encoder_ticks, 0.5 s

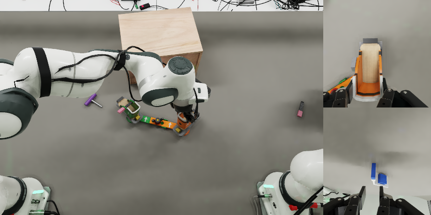R joints -24 31 -12 -115 -23 100 -24, 258 -858 68, -79 -2 -61, 3 -100 -1, 28. L joints -34 39 -36 -94 20 131 -29, 287 -122 124, -7 -13 -99, -72 -68 14, 49. Camera -60 -3 1028, 40 -3 -92, -3 -100 2
1776,2397,1907,741,1785,3186,1774,28,1666,2494,1638,977,2273,3540,1721,49

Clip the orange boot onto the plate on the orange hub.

1776,2397,1907,741,1785,3186,1774,28,1677,2471,1638,920,2287,3606,1704,9
